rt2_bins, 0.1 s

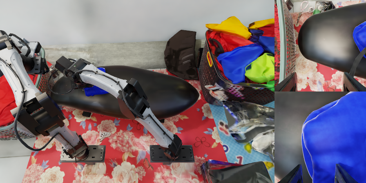R 322 226 330, 44 16 -88, 20 -98 -7, 40. L 294 380 472, 46 0 -89, 0 -100 0, 55. Camera -190 -48 1046, 54 0 -84, 0 -100 0

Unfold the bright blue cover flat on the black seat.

0 128 128 128 128 128 128 151 128 128 128 128 128 128 113
